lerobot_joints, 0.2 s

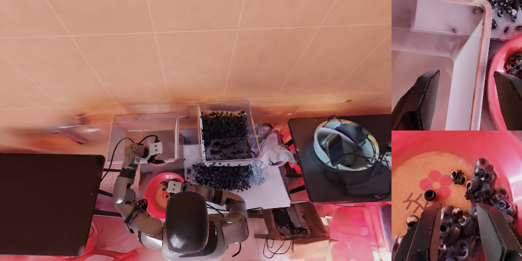R joints -39 -16 58 -16 24 52 8, 187 95 49, 17 71 -69, 98 -21 2, 28. L joints -68 57 -43 27 -19 19 -79, 332 131 147, 3 -62 -78, -100 -9 3, 46. Camera 23 -13 1073, 43 -3 -90, -7 -100 0
{"right_j1.pos": -39.3, "right_j2.pos": -16.4, "right_j3.pos": 57.9, "right_j4.pos": -15.6, "right_j5.pos": 24.4, "right_j6.pos": 51.9, "right_j7.pos": 8.3, "right_grip.pos": 34, "left_j1.pos": -68.1, "left_j2.pos": 57.0, "left_j3.pos": -43.2, "left_j4.pos": 27.2, "left_j5.pos": -18.7, "left_j6.pos": 18.8, "left_j7.pos": -78.5, "left_grip.pos": 56}

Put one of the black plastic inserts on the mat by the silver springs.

{"right_j1.pos": -28.4, "right_j2.pos": -19.7, "right_j3.pos": 48.3, "right_j4.pos": -21.0, "right_j5.pos": 24.8, "right_j6.pos": 50.6, "right_j7.pos": -1.3, "right_grip.pos": 35, "left_j1.pos": -71.2, "left_j2.pos": 58.4, "left_j3.pos": -42.2, "left_j4.pos": 25.5, "left_j5.pos": -19.7, "left_j6.pos": 21.9, "left_j7.pos": -80.5, "left_grip.pos": 57}
